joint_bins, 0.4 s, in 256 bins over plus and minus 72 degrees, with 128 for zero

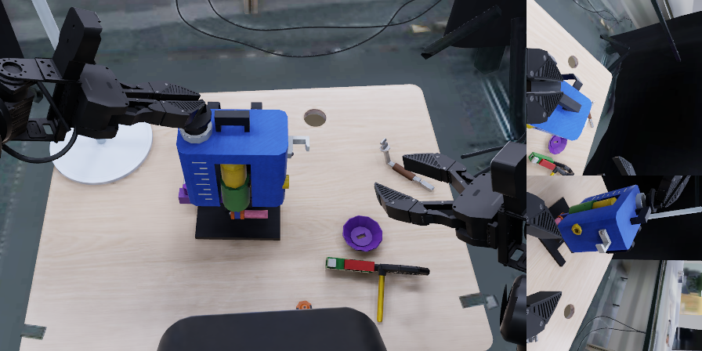R joints 4 -17 -22 -153 8 73 72, 427 -217 241, 66 61 -44, 67 -74 0, 64. L joints -56 48 -27 -114 54 67 -35, 518 77 317, 37 -76 -54, -90 -44 0, 12. Camera 19 0 906, 54 -3 -84, -5 -100 0

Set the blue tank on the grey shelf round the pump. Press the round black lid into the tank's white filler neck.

128 128 128 128 128 128 128 155 132 129 129 127 127 125 129 0
